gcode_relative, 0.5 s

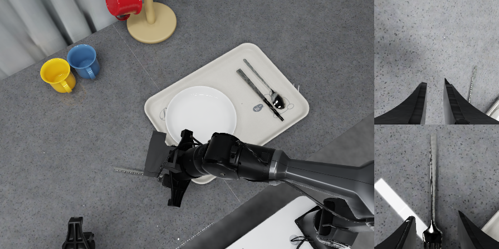R 308 -46 58, 35 38 -85, 72 -69 -1, 39. L 263 164 114, 48 -17 -86, 71 -50 50, 18. Camera 150 0 746, 30 -21 -93, -56 -83 0

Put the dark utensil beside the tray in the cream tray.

T1 G91 G1 X9.3 Y9.9 Z-15.7 A-2.0 B2.0 C-0.8 S39.8
T2 G91 G1 X0.0 Y0.0 Z0.0 A0.0 B0.0 C0.0 S18.5
